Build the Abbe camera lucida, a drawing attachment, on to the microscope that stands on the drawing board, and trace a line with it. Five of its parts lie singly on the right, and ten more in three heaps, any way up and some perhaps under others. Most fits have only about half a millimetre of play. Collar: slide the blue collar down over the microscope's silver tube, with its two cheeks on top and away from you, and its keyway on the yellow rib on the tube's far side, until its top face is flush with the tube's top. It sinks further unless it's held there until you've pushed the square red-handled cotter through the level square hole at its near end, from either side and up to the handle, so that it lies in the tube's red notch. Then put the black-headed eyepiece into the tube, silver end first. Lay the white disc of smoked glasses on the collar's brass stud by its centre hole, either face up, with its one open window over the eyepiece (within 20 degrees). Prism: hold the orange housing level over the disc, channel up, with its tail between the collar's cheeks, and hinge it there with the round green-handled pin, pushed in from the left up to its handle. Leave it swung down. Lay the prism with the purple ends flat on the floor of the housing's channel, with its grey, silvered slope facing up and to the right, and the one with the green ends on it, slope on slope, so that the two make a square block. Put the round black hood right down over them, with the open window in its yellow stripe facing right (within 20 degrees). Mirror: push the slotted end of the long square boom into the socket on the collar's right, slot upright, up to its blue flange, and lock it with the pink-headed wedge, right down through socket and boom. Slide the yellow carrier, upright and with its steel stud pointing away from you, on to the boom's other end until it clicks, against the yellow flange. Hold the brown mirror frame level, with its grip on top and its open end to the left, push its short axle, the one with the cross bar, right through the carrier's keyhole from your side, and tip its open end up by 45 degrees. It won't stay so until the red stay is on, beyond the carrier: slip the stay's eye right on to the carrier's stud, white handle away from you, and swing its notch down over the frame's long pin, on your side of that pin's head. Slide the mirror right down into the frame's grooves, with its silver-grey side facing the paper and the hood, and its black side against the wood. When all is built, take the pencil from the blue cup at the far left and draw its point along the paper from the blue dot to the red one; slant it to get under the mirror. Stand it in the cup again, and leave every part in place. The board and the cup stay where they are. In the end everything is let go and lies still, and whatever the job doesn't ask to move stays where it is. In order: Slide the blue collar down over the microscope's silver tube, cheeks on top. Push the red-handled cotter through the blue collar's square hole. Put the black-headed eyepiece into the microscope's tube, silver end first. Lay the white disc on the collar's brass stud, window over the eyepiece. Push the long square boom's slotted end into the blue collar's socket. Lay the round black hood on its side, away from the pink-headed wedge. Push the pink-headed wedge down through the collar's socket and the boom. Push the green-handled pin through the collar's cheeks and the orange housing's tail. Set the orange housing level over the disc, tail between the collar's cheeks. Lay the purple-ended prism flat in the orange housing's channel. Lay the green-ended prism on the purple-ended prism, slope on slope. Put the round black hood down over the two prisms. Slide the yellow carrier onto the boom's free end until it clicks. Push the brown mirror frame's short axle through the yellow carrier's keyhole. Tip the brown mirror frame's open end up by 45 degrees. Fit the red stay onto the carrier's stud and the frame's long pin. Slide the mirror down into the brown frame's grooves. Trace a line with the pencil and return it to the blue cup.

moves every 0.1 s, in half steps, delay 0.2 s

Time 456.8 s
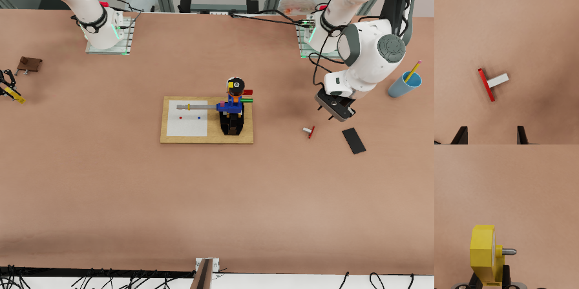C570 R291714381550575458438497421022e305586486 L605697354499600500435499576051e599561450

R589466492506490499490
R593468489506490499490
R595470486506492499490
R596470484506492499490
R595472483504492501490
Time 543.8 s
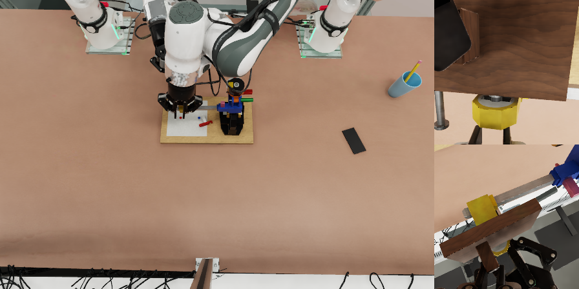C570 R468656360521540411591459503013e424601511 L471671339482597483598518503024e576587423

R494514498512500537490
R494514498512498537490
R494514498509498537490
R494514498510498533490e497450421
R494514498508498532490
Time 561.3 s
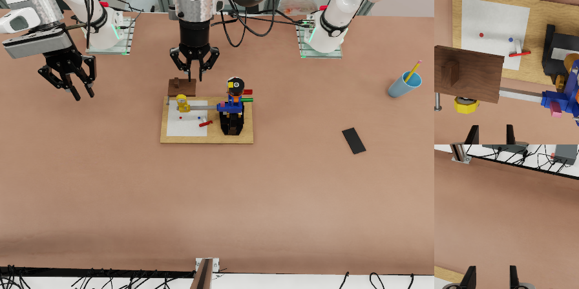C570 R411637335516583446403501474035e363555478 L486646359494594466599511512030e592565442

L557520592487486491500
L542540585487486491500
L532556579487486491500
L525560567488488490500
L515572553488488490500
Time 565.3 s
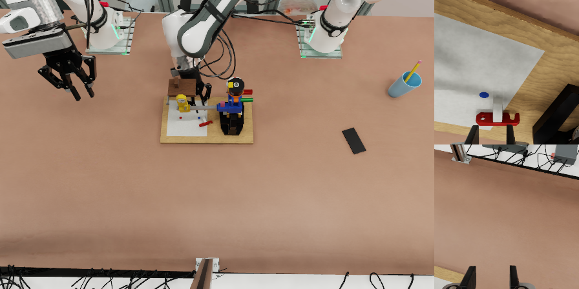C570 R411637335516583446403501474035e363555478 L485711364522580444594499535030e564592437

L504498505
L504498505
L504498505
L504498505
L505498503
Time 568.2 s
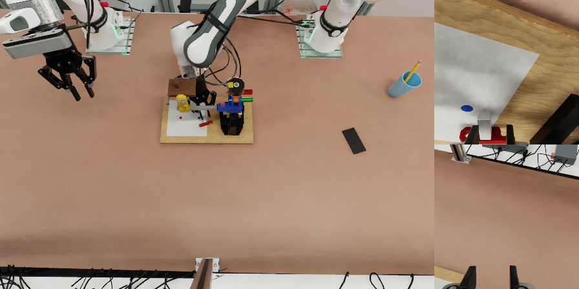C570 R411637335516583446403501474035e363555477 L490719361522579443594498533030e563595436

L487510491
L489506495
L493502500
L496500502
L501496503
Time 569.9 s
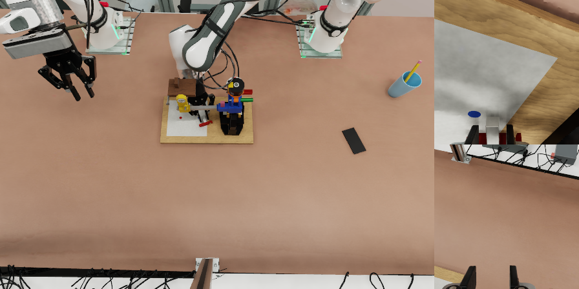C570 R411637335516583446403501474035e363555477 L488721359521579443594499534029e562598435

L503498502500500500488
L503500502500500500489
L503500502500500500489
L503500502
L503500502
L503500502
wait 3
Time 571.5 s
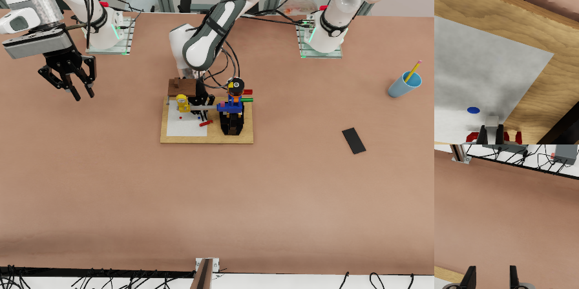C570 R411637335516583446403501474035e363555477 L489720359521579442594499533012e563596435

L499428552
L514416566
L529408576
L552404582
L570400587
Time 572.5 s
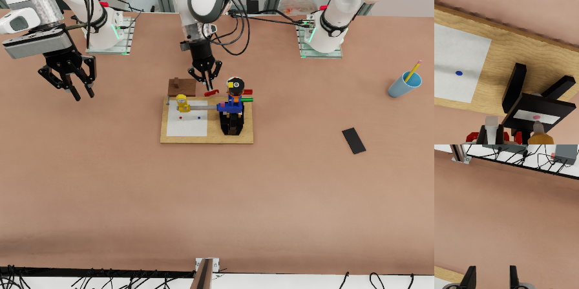C570 R411637335516583446403501474035e363555477 L497690380520578441595499531012e580573447

L596430568507474507490
L584442558508462510490
L575450549509454511490
L567458544510450514490
L560464540510448514490
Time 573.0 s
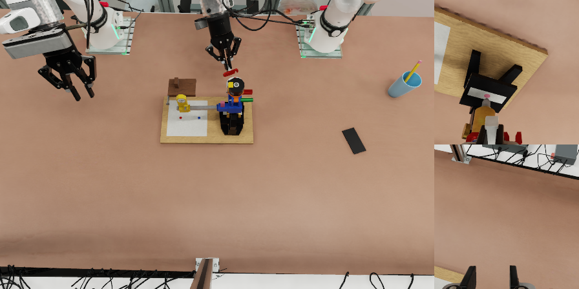C570 R411637335516583446403501474035e363555477 L514675391524579444591501542012e597561453

L561468535510446514490
L561468531510444514490
L565470526510442514490
L564470523510442514490
L566472520510442514490
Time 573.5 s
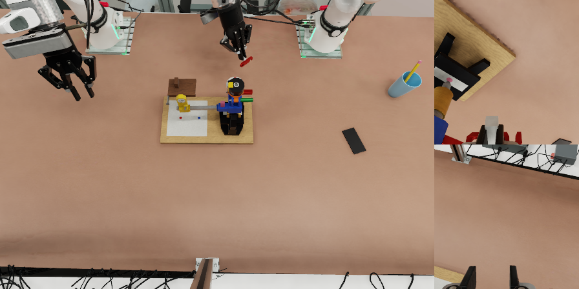C570 R411637335516583446403501474035e363555477 L527668396534583456573506568012e606557455

L566474520510444514490
L568478516510444514490
L568482516510444514490
L546486514507458512490
L542488513508460510490
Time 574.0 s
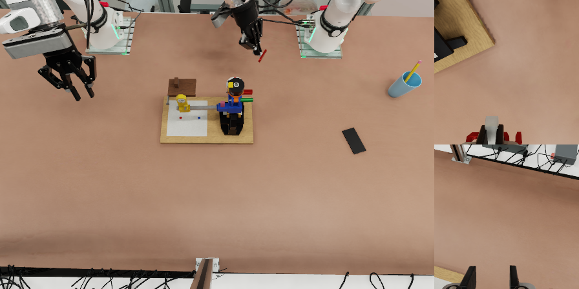C570 R411637335516583446403501474035e363555477 L540664398540587471546508588012e614556456

L536490514508462510490
L534492513508462510490
L522492510507472507490
L519492510507474507490
L514492512506476506490
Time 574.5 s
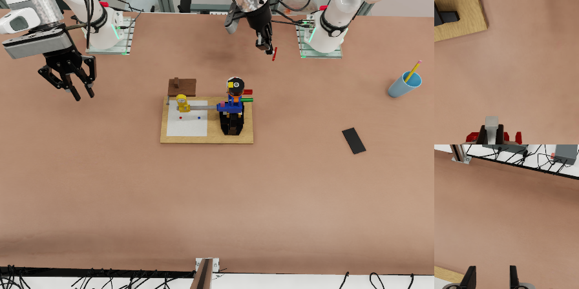C570 R411637335516583446403501474035e363555477 L550663398542589482526508596012e620555456

L512492510506476506490
L512492510507478507490
L512492508507478507490
L512492508507478507490
L509492508506480506490
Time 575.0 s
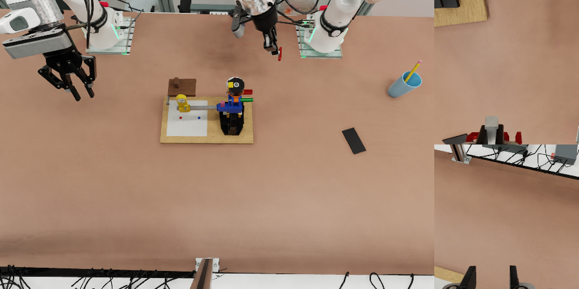C570 R411637335516583446403501474035e363555477 L554663398542590486515508599012e623554457

L503492509507484504490
L498492511507488504490
L492492512507490504490
L491492511507492504490
L491490511507492504490
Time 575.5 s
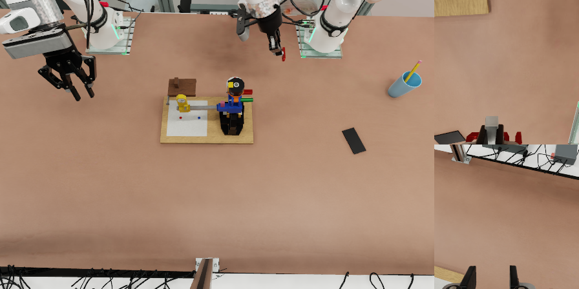C570 R411637335516583446403501474035e363555477 L557663397542590490509507599012e624554457

L491490511507492504490
L491490506504494505490
L492490502
L494492498
L494494498
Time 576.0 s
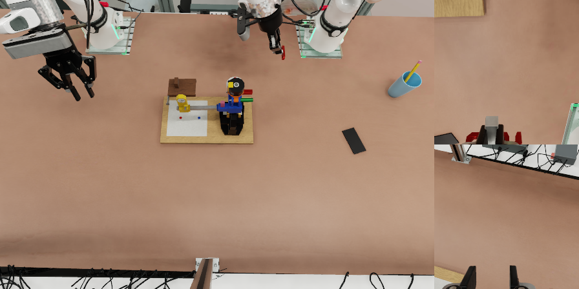C570 R411637335516583446403501474035e363555477 L556663399541591493506505600012e625554457

L495498497
L497500498
hold
hold
L498504499
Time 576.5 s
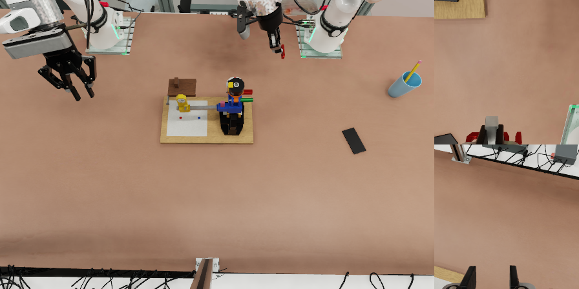C570 R411637335516583446403501474035e363555477 L556662399540592493505505600012e625554457

L498504499
L498504499
L498504499
L498504499
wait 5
L520502494502484501490
L543504490502468501490
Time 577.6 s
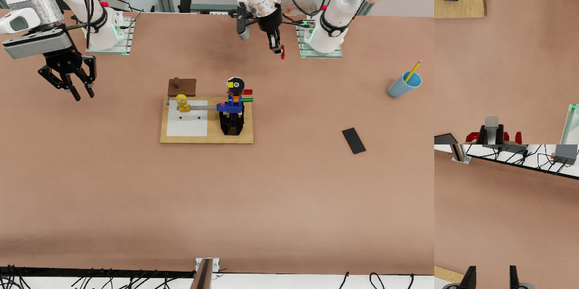C570 R411637335516583446403501474035e363555477 L556662399540591493505505600012e625554457

L561510483503456502490
L573512481504450505490
L575518480506448506490
L576524486504446505490
L575528487504446505490
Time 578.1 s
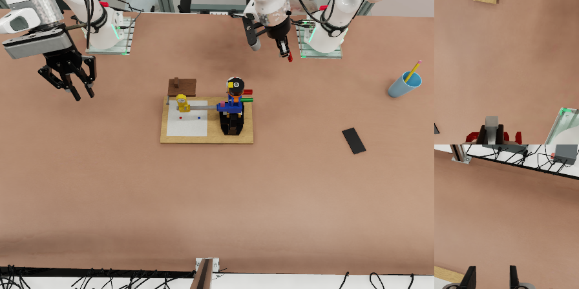C570 R411637335516583446403501474035e363555477 L563663395540592503483504599012e626554456

L570532488504448505490
L566536486504448505490
L561540483503448507490
L556546477504446505490
L551552474502446504490
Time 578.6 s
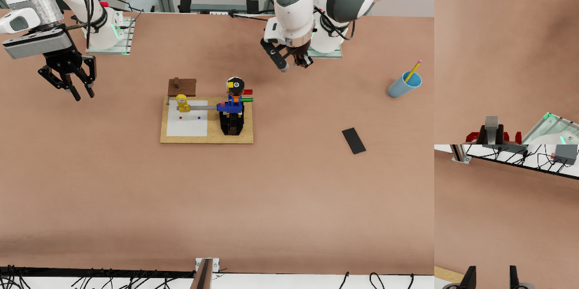C570 R411637335516583446403501474035e363555477 L576667390535592519451500587012e627554454

L546556470503446502490
L541560470503448502490
L538560468504448501490
L536560464504448501490
L531560460506446499490
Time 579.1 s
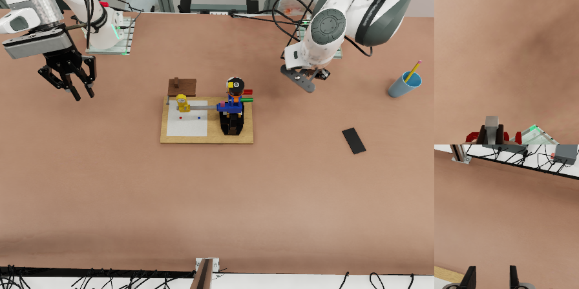C570 R411637335516583446403501474035e363555477 L585675384524591533424497565012e625555449

L527560455506446499490
L524562453507448497490
L523564450507448497490
L519566450509448497490
L516566451509448497490
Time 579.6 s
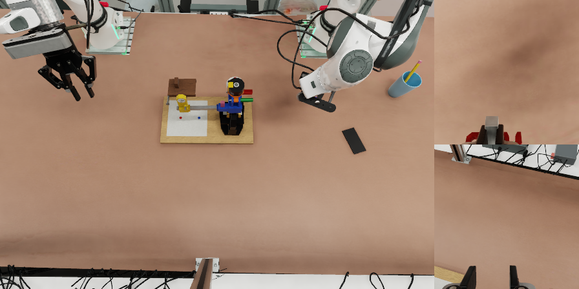C570 R411637335516583446403501474035e363555477 L591685377510590543407494535012e619558440

L514568449509448497490
L511570450511448495490
L509570451511448495490
L506570451511448495490e472550422
L504568454513450494490e480552425
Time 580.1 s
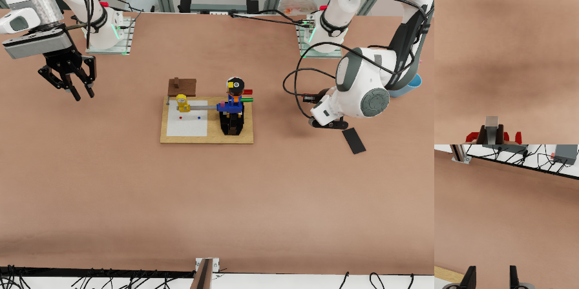C570 R411637335516583446403501474035e363555477 L593697369495586551400493502012e610564427

L499562458512454496490
L496546469509464497490
L494538477509470497490
L492528483508472498490
L492522487510476499490
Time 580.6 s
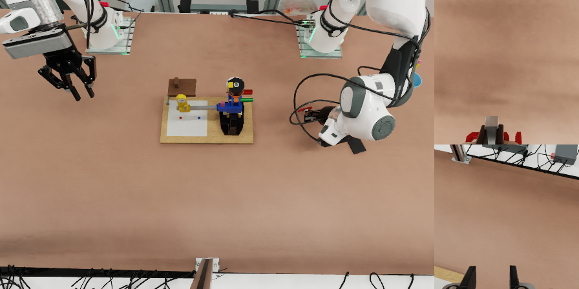C570 R411637335516583446403501474035e363555477 L594709360482583552404496473012e606573415

L495518489507478500490
L497512493507484500490
L499512494507484500490
L496510495507486500490
L497512493506484499490
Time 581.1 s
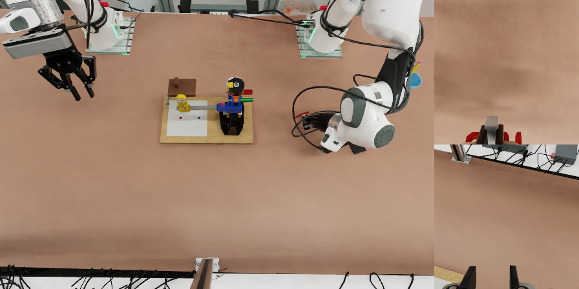C570 R411637335516583446403501474035e363555477 L592714358475581553408498461012e604578410

L497514493506484499490
L499510497504488501490
L500506500504492501490
L502500501504494501490
L501496503
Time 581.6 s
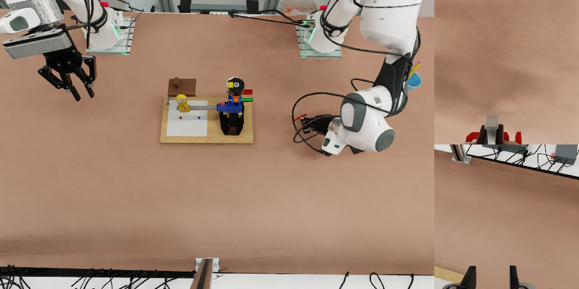C570 R411637335516583446403501474035e363555477 L592717356472580552411499454012e604580407

L501496503
L499496504
L501496503
L501496503
hold
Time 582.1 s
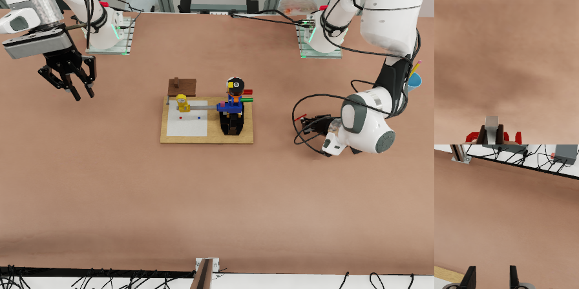C570 R411637335516583446403501474035e363555477 L592717356471580553412500453012e604581407

hold
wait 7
R518502512500504500500 L499506502
R537504524 L499516502
R556508539498508499500 L499526502501500503490
R565510550498512499500 L502536501
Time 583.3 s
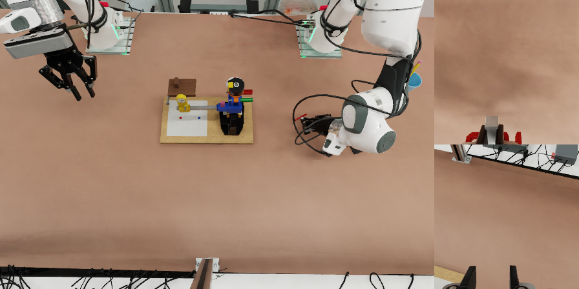C570 R413637336516583446403502474035e363555478 L592717356471579553412500452012e605581406

R550510547499510502500 L506540502502502501490
R545510551498512503500 L508542498
R543508555496512502500 L508540496
R542506556496512502500 L505536492
R546506561495512504500 L507534490
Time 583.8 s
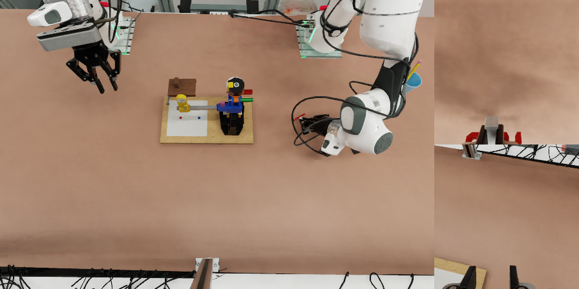C570 R427639343515583447402503479035e367555479 L591719357470578554413500451012e604582405

R546504564495514504500 L507530490
R543504559495514504500 L507530490496504502490
R544504557493514503500 L507528490496504502490
R546504554492514504500 L507526490496504502490
R545502549492514504500 L508524491496504502490
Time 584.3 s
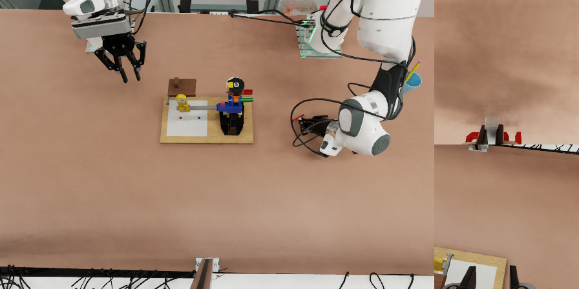C570 R441642353512584447401504485035e371556483 L591721357469578555413501451012e604584404

R550504545492514504500 L508522491496506502490
R552504541493514503500 L508522491496506502490
R549506535493514503500 L505520492
R547510526493512503500 L503516495
R543512519493510503500 L502508497
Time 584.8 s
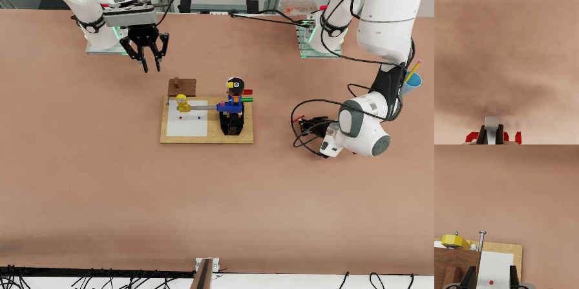C570 R454645364507584446400503492035e375557485 L592723357469578555412499452012e604584403

R538514511496508502500
R533514505497508501500
R523510498497506501500
R518508495
R513508494
